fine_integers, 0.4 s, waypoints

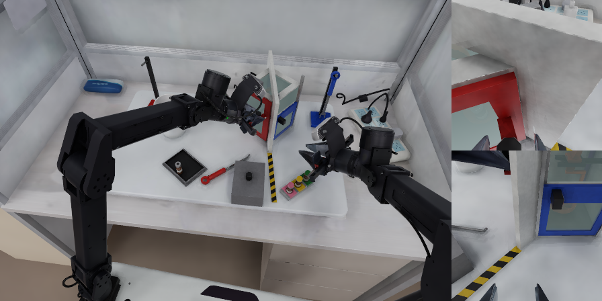R 394 -147 111, 54 72 -43, 81 -59 1, 28. L 474 -6 136, 51 -68 -52, -80 -60 0, 31. Camera -110 -37 710, 61 13 -78, 18 -98 -2
39354,-14708,11057,-20679,-10518,-13062,2767,47435,-568,13619,21628,-10757,12097,3138

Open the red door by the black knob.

37524,-15296,11118,-20666,-10609,-12893,2772,47457,-596,13572,21697,-10641,12047,3200
